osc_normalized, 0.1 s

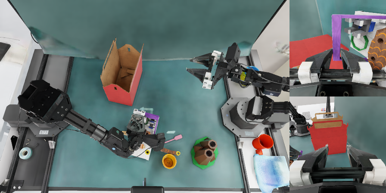R 123 -180 273, 37 91 -17, 93 -38 0, 42. L -26 25 110, 82 -19 -55, -52 15 -84, 18. Camera -304 -1 906, 42 1 -91, 0 -100 -1

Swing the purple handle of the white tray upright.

[0.000, 0.000, 0.000, 0.000, 0.000, 0.000, -0.28, 0.000, 0.000, 0.000, -0.001, 0.003, -0.003, 1.00]
